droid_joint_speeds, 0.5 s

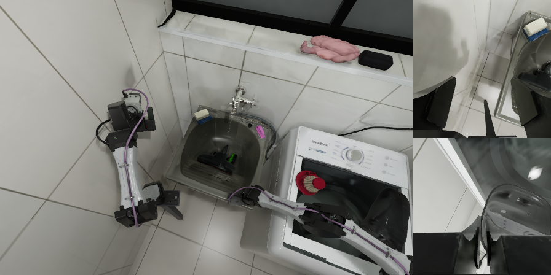R joints -127 137 135 -61 -31 94, -239 -744 176, 18 -62 -77, 60 69 -41, 6. L joints 16 58 75 -50 14 9, 278 270 319, 85 -2 -53, -1 -100 1, 87. Camera -192 -15 985, 50 0 -87, 0 -100 0

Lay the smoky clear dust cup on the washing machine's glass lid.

[0.00, 0.00, -0.01, 0.01, 0.01, 0.01, 0.70, 0.00, 0.00, 0.00, 0.00, 0.00, 0.00, 0.00]
